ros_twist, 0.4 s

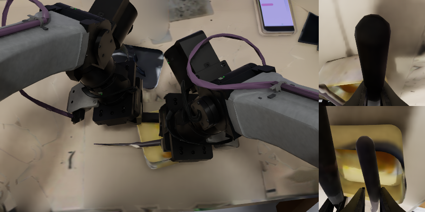R 277 -26 57, 15 38 -91, -97 -10 -20, 15. L 323 26 56, -2 -34 -94, 100 -2 -1, 12. Camera -7 -14 695, 48 0 -88, 0 -100 0

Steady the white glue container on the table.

right_twist: {linear: {x: -0.001, y: -0.003, z: 0.028}, angular: {x: 0.02, y: 0.00, z: 0.00}}
right_gripper: {position: 0.028}
left_twist: {linear: {x: -0.002, y: 0.002, z: 0.025}, angular: {x: 0.01, y: 0.01, z: 0.02}}
left_gripper: {position: 0.032}
